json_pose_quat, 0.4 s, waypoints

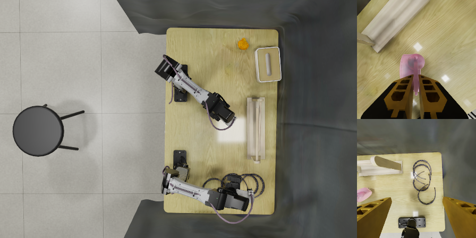R 271 -277 301, 44 -1 -90, -3 -100 -1, 94. L 212 75 120, 30 -21 -93, -65 -76 -4, 6. Camera 28 108 2028, -2 -3 -100, 100 1 -2
{"right": {"position": [0.271, -0.277, 0.301], "rotation": [0.000, 0.974, -0.014, 0.225], "gripper": 0.094}, "left": {"position": [0.212, 0.075, 0.120], "rotation": [0.048, 0.920, -0.343, 0.182], "gripper": 0.006}}

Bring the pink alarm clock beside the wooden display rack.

{"left": {"position": [0.243, 0.049, 0.133], "rotation": [0.004, 0.968, -0.133, 0.212], "gripper": 0.000}}
